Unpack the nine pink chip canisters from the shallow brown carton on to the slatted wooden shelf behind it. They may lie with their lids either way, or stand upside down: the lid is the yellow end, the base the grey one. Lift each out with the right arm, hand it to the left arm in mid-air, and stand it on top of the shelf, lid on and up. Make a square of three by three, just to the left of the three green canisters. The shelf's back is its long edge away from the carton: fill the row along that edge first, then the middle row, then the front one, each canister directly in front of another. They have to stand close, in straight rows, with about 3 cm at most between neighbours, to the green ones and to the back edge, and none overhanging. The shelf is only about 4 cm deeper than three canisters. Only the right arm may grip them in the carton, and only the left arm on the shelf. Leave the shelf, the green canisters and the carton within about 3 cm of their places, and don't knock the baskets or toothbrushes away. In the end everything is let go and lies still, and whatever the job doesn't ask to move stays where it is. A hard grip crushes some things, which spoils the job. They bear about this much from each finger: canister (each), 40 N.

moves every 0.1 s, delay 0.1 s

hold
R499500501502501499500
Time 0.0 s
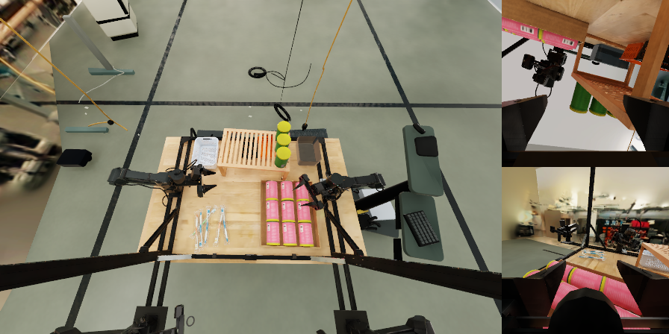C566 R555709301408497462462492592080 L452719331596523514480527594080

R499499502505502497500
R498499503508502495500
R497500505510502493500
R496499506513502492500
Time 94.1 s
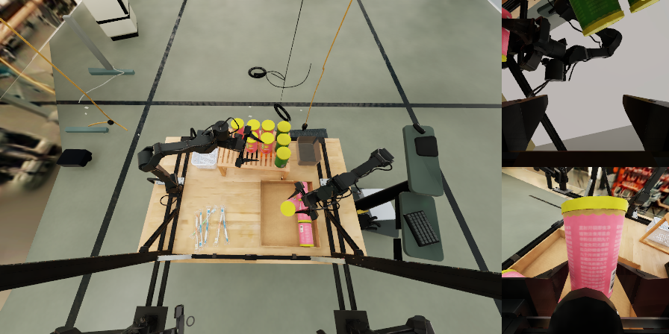C566 R548713292420555476461484591068 L516669340596514475528457586079

L552563406507516497500
L537563406507515498500
L522553421506512498500
L511533450504507498500
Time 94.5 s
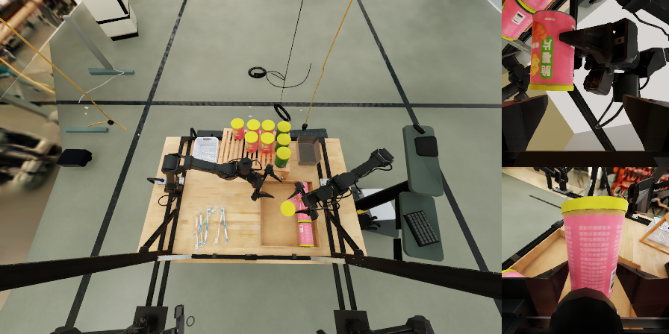C566 R548713292420555476461484591068 L533695303589515456545448573079

L504513481502503499500
L501501498
L501499502
hold
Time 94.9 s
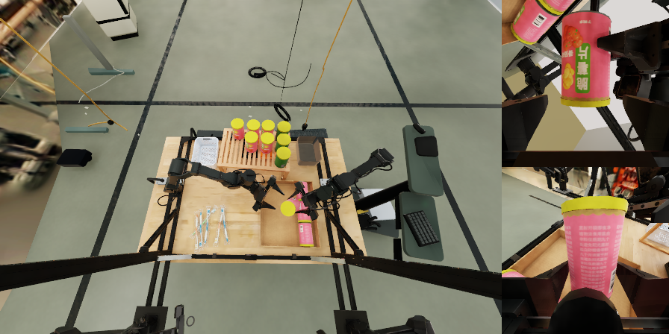C566 R548713292420555476461484591068 L534701294587515453547446570079

hold
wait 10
L501500499
L503501498
L507501496
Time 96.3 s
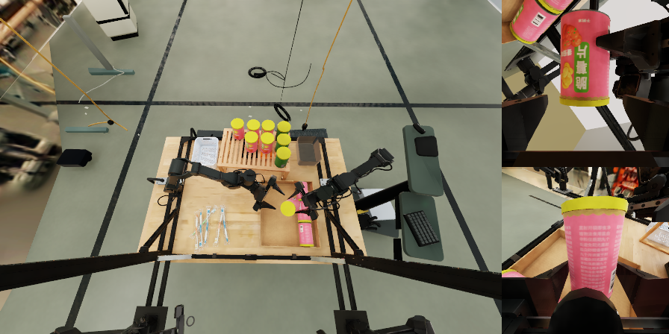C566 R548713292420555476461484591068 L535700294587515453547446570079

L510501495
L512501494
L513502494
L512502494499499500500
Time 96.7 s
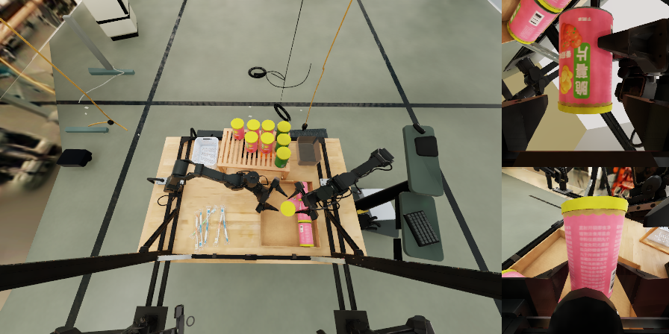C566 R548713292420555476461484591068 L539701292587515452547446569079

L511500495
L510500495
L510501495
L510502495
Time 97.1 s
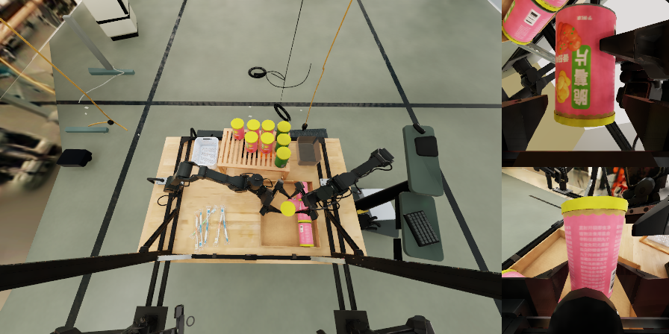C566 R548713292420555476461484591068 L543702289587515453547446570079

L510501495
L508500495
L507500497
L504500498500500500492
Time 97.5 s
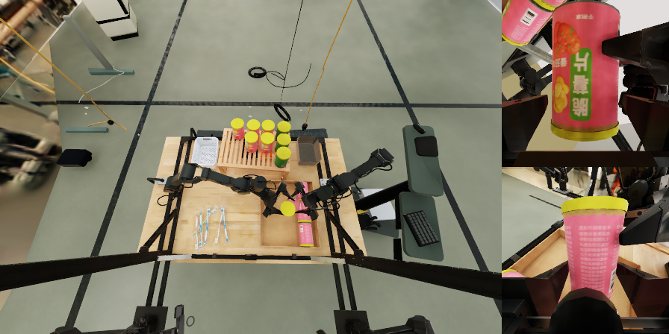C566 R548713292420555476461484591068 L546702287587515453547446570079

L502499499500500500492
L501500500500500500484
L501500500500500500484
R500500501501500500514 L500501501500500500484
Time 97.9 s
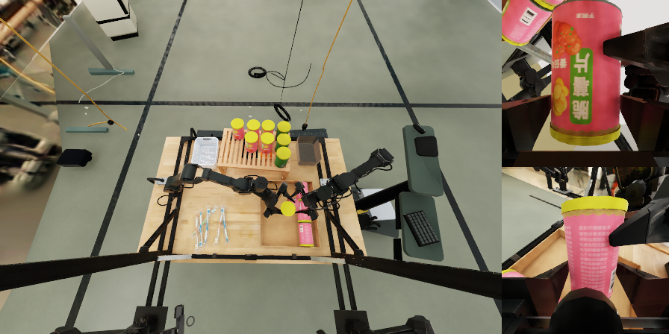C566 R548713292420555476461484591068 L547702287587515453547446570069

R500500500500500500512 L500499501500500499492
R504501502500500500510 L499501500500500500492
R507502504501499499500 L497499498500500500492
R509505506503497497500 L492499496
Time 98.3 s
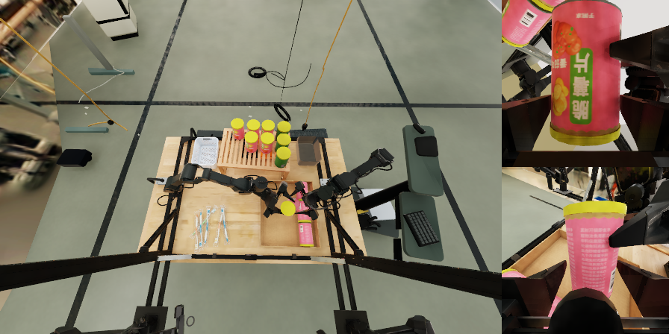C566 R549713292420555476461483591079 L547703287587515453547446570069

R510506508505494496500 L489497495
R510507509507491494500 L488497494
R509507510508490493500 L488497494
R508507510509490492500 L488496496
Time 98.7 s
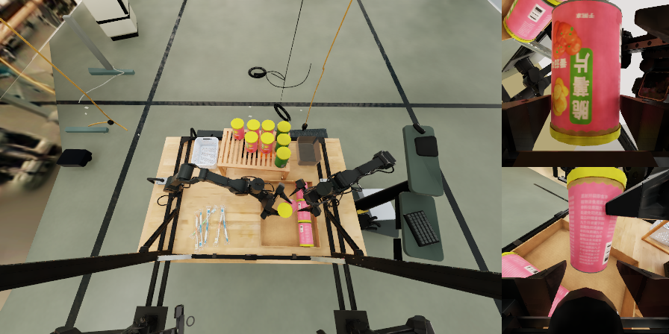C566 R553716296428563473450479584079 L542702285587515453547446570069

R508507511509490492500 L488495498
R509508510509489492500 L489493502
R509508510508489492500 L490493505
R508507510508489492500 L491493508
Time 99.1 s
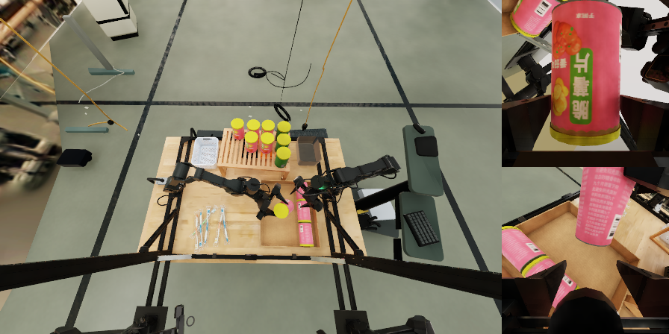C566 R556718300438573471438476575079 L538700285587515453547446570069

R508507511509490492500 L491493509499499500490
R509507510509489493500 L491492509497495501490
R509508511508489492500 L491492510495491501490
R509508511508489492500 L492492510493486501490
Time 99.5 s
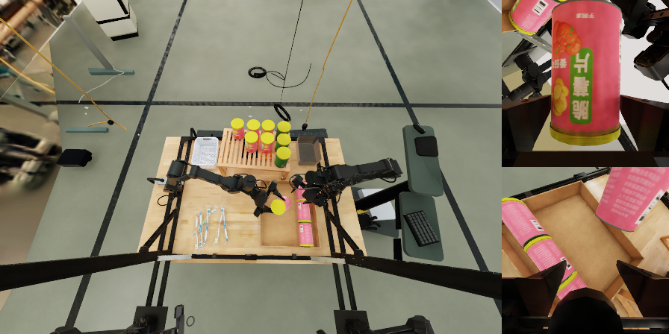C566 R560721304450582472425476562079 L535698289589515456545448573069

R509507511509490492500 L492492510491484502490
R509507511509490492500 L492493511490483502490
R508507511509490492500 L491492511490482502490
R508507511508490492500 L491492511490482502490
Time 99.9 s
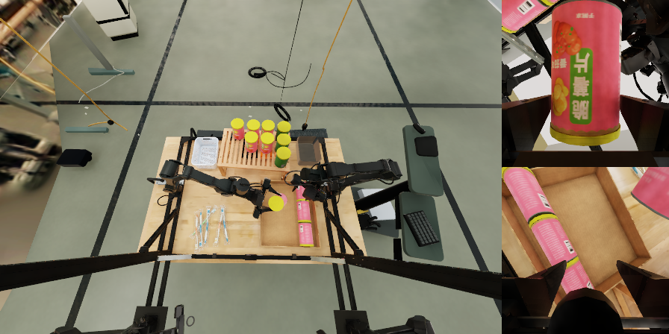C566 R563723308464590475415479547079 L532695293596514476528458586069

R508507511508489492500 L491492511490482502490
R509507511508489492500 L491493511490482502490
R509507511509489492500 L491493511490482502490
R509506511509490492500 L491493511490482502490
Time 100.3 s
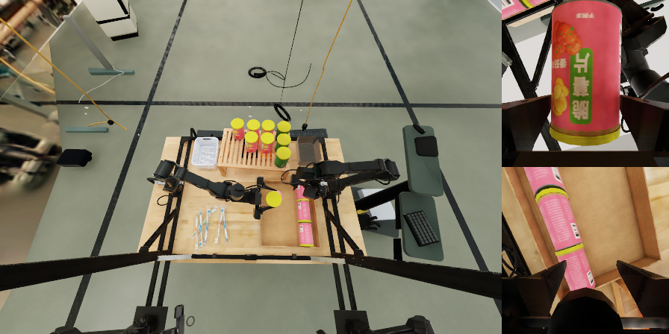C566 R567726313477596481407484532079 L528692298599515500505470595069

R508506511508490493500 L491492510491483502490
R505504507505494496500 L494495507494489501490
R504504507505494496500 L495496506495491501490
R506504508506494495500 L494495506494489501490
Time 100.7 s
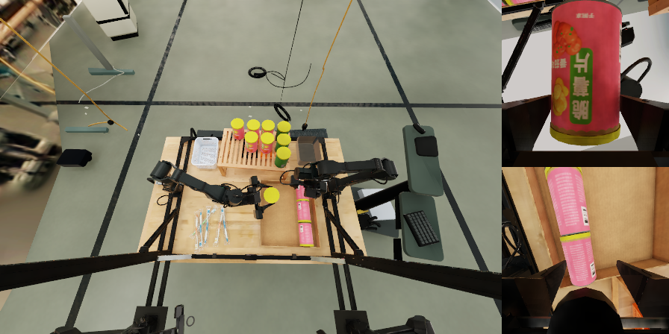C566 R569728316487598488402489519079 L525690301597518518486479597069

R506504507506493494500 L494494506494489501490
R505504506505494495500 L494495506494490501490
R505504506504495496500 L495495506494490501490
R505504506504495496500 L495495506495490501490
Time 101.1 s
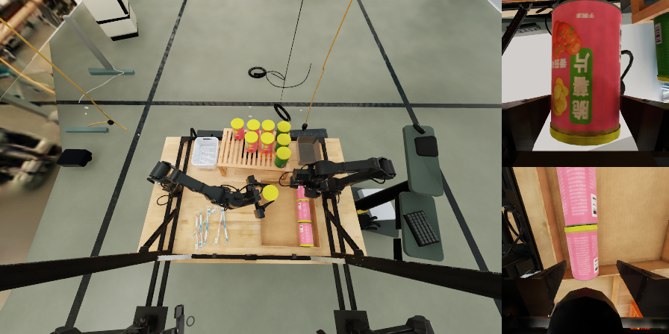C566 R571729319494600494401495510079 L523688304593522531472485595069

R504503506504496496500 L496495505495492501490
R503503505503497497500 L496497505496493501490
R503502503 L496498504497493501490
R503502502501498499500 L497498504497493500490
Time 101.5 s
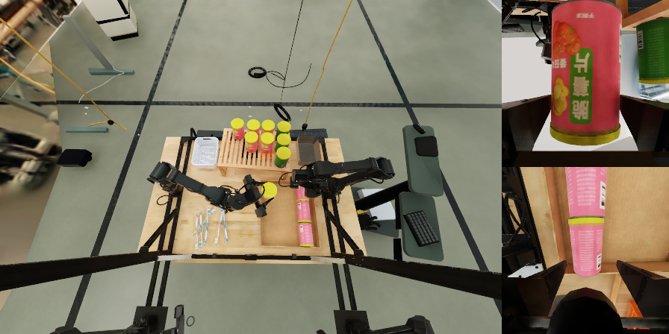C566 R573730321498600499400498505079 L522686306588525540461490591069

R502502502 L497498503497494500490
R502502503501498499500 L497498504496494501490
R503502503 L497498503497495501490
R502501501 L497497503497495501490
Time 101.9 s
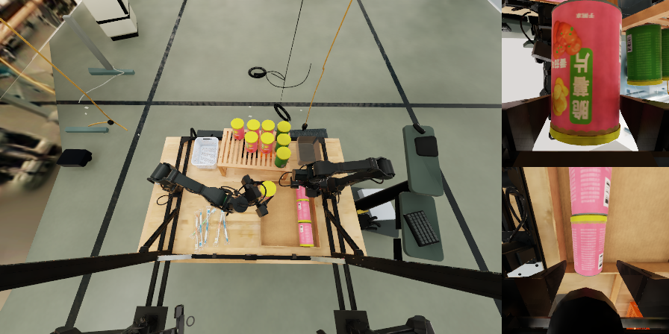C566 R574731322499600499400499503079 L520685307584528547453494588069

L497498503497494500490
R500500500 L497498504497494500490
R501500501 L497498503497494501490
L497498504497494501490
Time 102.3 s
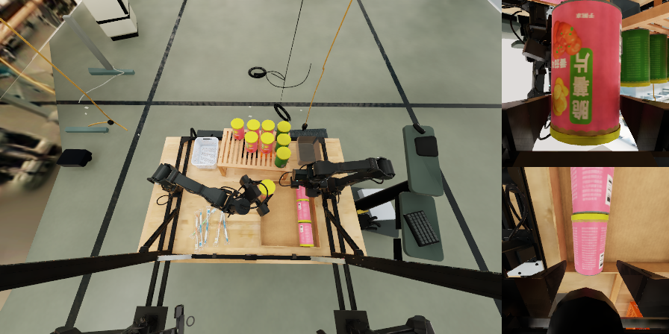C566 R574731322499600500400499503079 L519685308580530552446496584069

L497497504497494500490
L498499502498497500490
hold
hold
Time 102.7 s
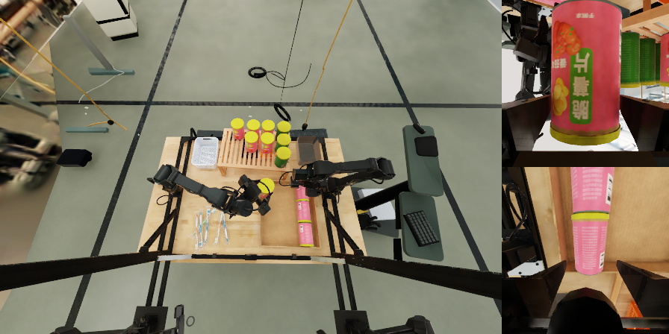C566 R574731322500600500400500503079 L518684310576532556441499581069

hold
L498499506
L493496523499499501490
L484493545
L474492563498498501490
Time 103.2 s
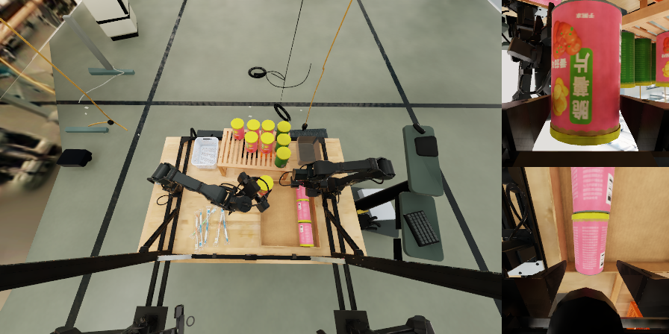C566 R574731322500600500400500503079 L516683315576534556441499580069

L463494571498497502490
L453495572499498501490
L446499568500498500490
L443504560
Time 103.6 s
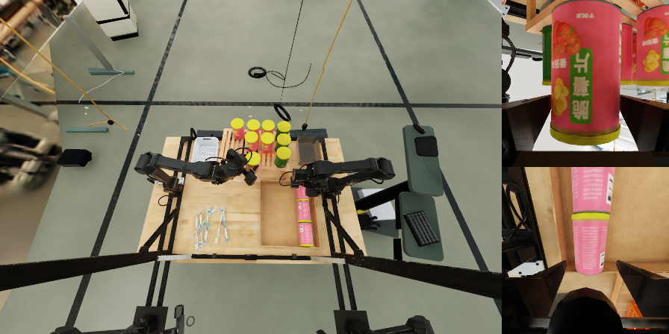C566 R574731322500600500400500503079 L497680348572536559437500578069

L444506548501498500490
L450509536
L462508523
L477505513501500499490
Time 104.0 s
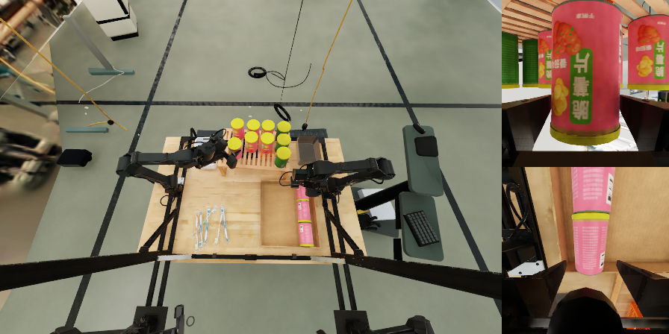C566 R574731322500600500400500503079 L479683363571536560435500576069

L491502503
L498500501
hold
hold
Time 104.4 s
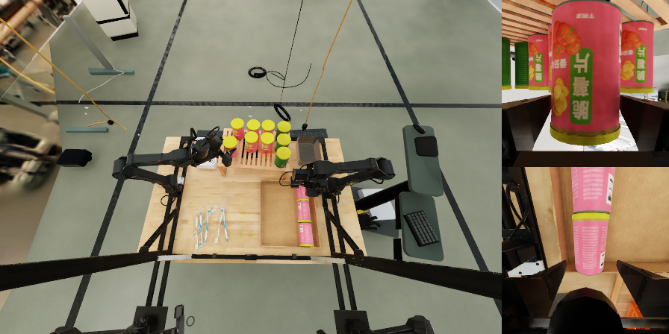C566 R574731322500600500400500503079 L475684365572535560435500576069

hold
R500502500 L501500501
R500504500 L501500503
R500508501 L503502507
R499511502 L504503510
R500514502 L505504512
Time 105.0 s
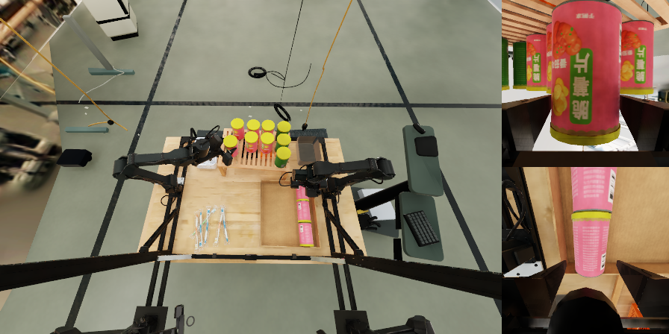C566 R574733322500600500400500503079 L476684367572535560435501576069

R500514501500500499500 L505504513
R499514500 L505505513501500499490
R500514500 L505504513
R500514500 L505504513
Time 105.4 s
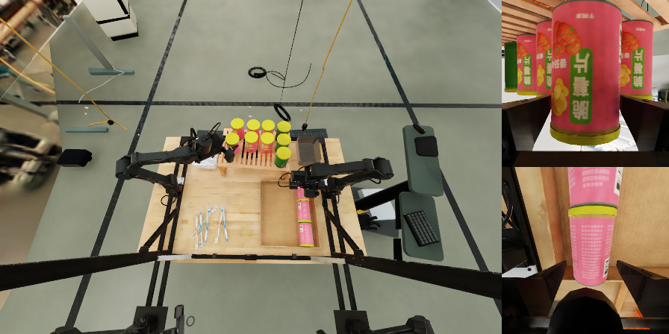C566 R574739323501600500400501502079 L478686372572534560435501576069

R500514500 L505504513
R499512500 L506505512
R499510500 L506506510
R500506500500501500492 L506506507
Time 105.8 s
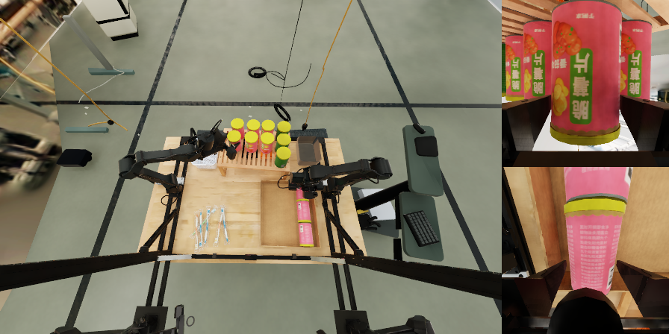C566 R574745323501600500400501502079 L480689378572534560435501576069

R500503500500500500492 L505508505
R500501500500500500484 L503507503
R500501500500500500484 L501506501
R500498500500501500484 L500504501500500500514
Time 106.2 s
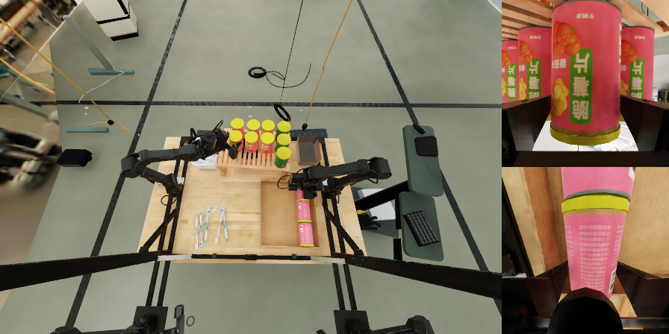C566 R574745323501600500400501503068 L481691379572534560435501576069

R500496500500500500492 L500502501500500500512
R500491500500500500492 L500502500500500500509
R499488500500500500492 L499501499
R499486500 L497500497
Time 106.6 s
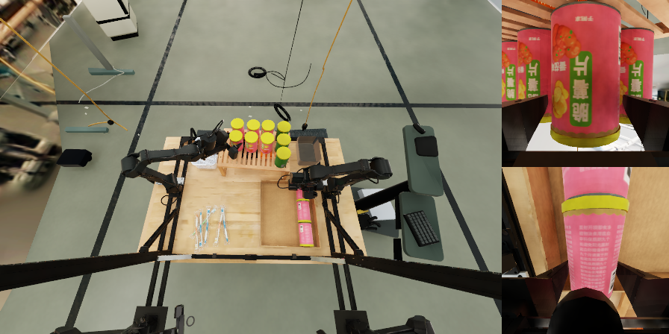C566 R574743323501600500400501503068 L481692379572534561435501576079

R499485500 L494497495
R500485500 L492497493
R500485500 L490496492
R499485500 L489496491
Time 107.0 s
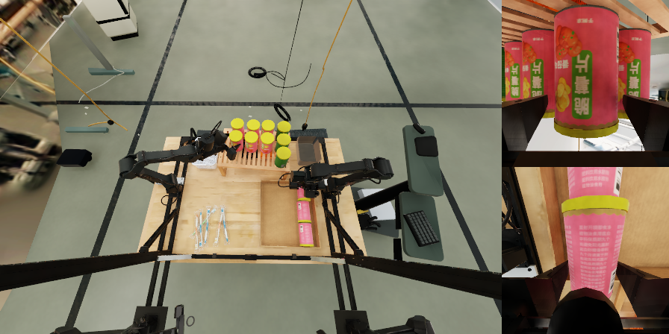C566 R574738323501600500400501503068 L479690377572534560436501577079

R499485500 L489496492
R499485500 L491496491
R500485500 L492495491
R500485500 L495494490502502500500
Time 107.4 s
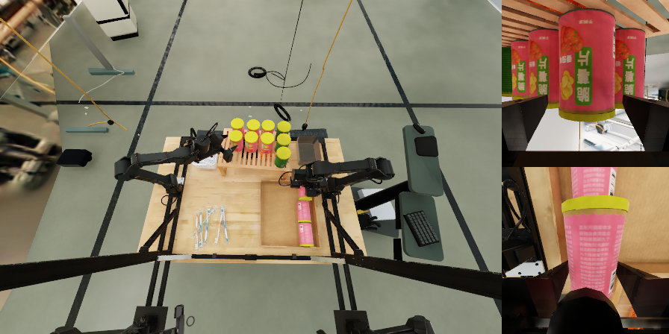C566 R574732323501600500400501503068 L475689373572534560436501577079

R500485500 L497493489504505500500
R498486499498502503490 L499493489507509500500
R496487498497505505490 L499492490509511500500
R493490496493508507490 L500493490510513501500
